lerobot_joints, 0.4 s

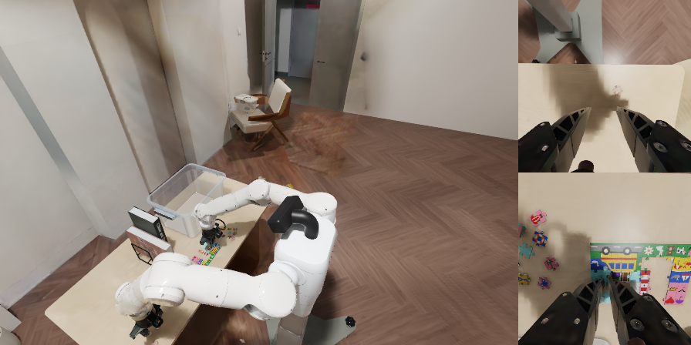R joints -7 -85 -32 -43 -21 -52 42, 521 -65 15, 0 0 -100, -11 99 0, 13. L joints -31 -59 93 -80 29 -38 5, 419 393 72, 0 0 -100, -11 99 0, 39. Camera -158 501 1169, 43 -67 -61, -84 -54 0
{"right_j1.pos": -7.4, "right_j2.pos": -84.8, "right_j3.pos": -31.8, "right_j4.pos": -42.6, "right_j5.pos": -20.6, "right_j6.pos": -51.6, "right_j7.pos": 41.6, "right_grip.pos": 16, "left_j1.pos": -30.9, "left_j2.pos": -58.6, "left_j3.pos": 92.6, "left_j4.pos": -80.2, "left_j5.pos": 29.1, "left_j6.pos": -38.4, "left_j7.pos": 5.3, "left_grip.pos": 45}

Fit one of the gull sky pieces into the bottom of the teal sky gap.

{"right_j1.pos": -7.5, "right_j2.pos": -85.0, "right_j3.pos": -31.8, "right_j4.pos": -42.3, "right_j5.pos": -20.3, "right_j6.pos": -51.3, "right_j7.pos": 41.9, "right_grip.pos": 31, "left_j1.pos": -30.9, "left_j2.pos": -58.6, "left_j3.pos": 92.6, "left_j4.pos": -80.2, "left_j5.pos": 29.1, "left_j6.pos": -38.4, "left_j7.pos": 5.3, "left_grip.pos": 46}
